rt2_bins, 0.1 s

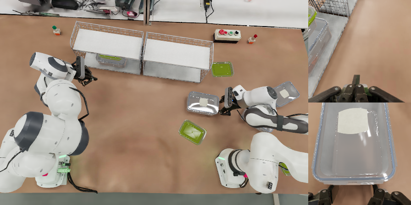R 331 -468 28, 4 44 -90, 99 -16 -4, 61. L 469 309 99, 8 -61 -79, -99 -13 0, 0. Camera -2 0 1176, 29 -5 -95, 1 -100 5

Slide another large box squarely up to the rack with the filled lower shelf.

0 130 145 128 128 127 127 78 128 128 128 128 128 128 255
